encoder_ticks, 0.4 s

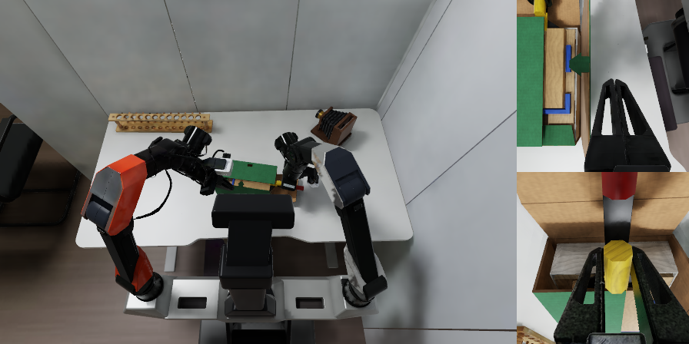R joints 25 125 -85 37 10 128, 340 -106 61, 3 20 -98, -99 15 0, 17. L joints -30 104 -77 41 -40 63, 255 67 203, -10 -69 -71, -99 14 1, 0. Camera -114 -35 986, 48 2 -88, 2 -100 -1
2338,3468,1079,2471,2158,3500,17,1710,3231,1174,2511,1595,2769,0

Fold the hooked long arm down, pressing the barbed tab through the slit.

2338,3468,1079,2471,2158,3500,0,1709,3241,1294,2385,1599,2772,0
